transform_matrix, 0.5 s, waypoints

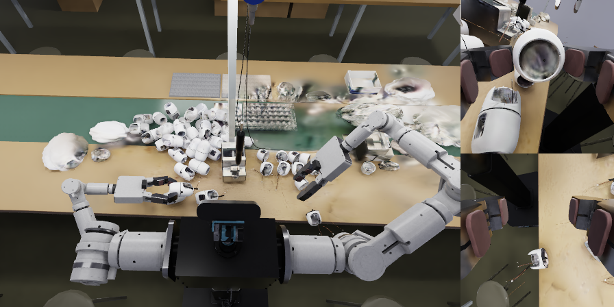R 343 -326 257, -23 46 -86, 96 -5 -28, 101. L 368 251 153, 11 -97 -20, -91 -18 38, 48. Camera -190 8 1415, 52 -1 -85, 2 -100 2
right matrix: 0.172 0.958 -0.228 0.343 0.886 -0.049 0.460 -0.326 0.430 -0.282 -0.858 0.257; gripper: 0.101
left matrix: 0.409 -0.906 0.108 0.368 -0.140 -0.179 -0.974 0.251 0.902 0.383 -0.200 0.153; gripper: 0.048

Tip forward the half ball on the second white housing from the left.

right matrix: 0.009 1.000 -0.011 0.344 0.944 -0.005 0.330 -0.429 0.330 -0.013 -0.944 0.263
left matrix: 0.179 -0.928 0.325 0.373 -0.089 -0.345 -0.935 0.389 0.980 0.138 -0.144 0.130; gripper: 0.031
